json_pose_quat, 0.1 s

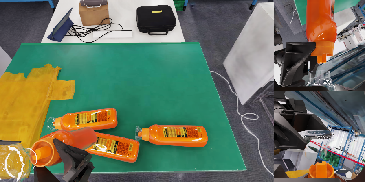R 194 88 368, 53 77 36, 69 -64 33, 49. L 155 96 446, 32 -86 -39, 90 15 41, 60. Camera 108 -92 715, 58 0 -81, 2 -100 1
{"right": {"position": [0.194, 0.088, 0.368], "rotation": [0.244, -0.445, -0.348, -0.788], "gripper": 0.049}, "left": {"position": [0.155, 0.096, 0.446], "rotation": [0.513, 0.620, 0.559, -0.203], "gripper": 0.060}}

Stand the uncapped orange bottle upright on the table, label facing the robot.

{"right": {"position": [0.224, 0.047, 0.346], "rotation": [0.237, -0.467, -0.336, -0.782], "gripper": 0.007}, "left": {"position": [0.181, 0.111, 0.418], "rotation": [0.537, 0.684, 0.486, -0.087], "gripper": 0.020}}
